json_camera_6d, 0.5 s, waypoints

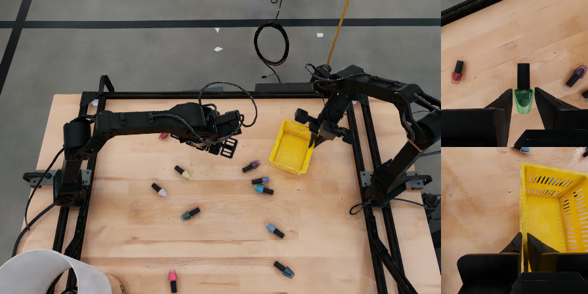R 279 -6 1046, -34 77 55, -92 -39 -1, 3. L -39 -13 1009, 9 12 99, 93 34 -12, 26. Camera 1034, -1 -41 -91
{"right": {"position": [0.279, -0.006, 1.046], "rotation": [-0.206, 0.506, -0.837, -0.919, -0.394, -0.012], "gripper": 0.003}, "left": {"position": [-0.039, -0.013, 1.009], "rotation": [0.353, -0.932, 0.078, 0.932, 0.342, -0.122], "gripper": 0.026}}

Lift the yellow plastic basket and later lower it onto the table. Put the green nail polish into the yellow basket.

{"right": {"position": [0.278, -0.006, 1.046], "rotation": [-0.206, 0.506, -0.838, -0.919, -0.394, -0.012], "gripper": 0.000}, "left": {"position": [-0.047, -0.040, 0.973], "rotation": [0.448, -0.894, -0.018, 0.888, 0.448, -0.104], "gripper": 0.000}}
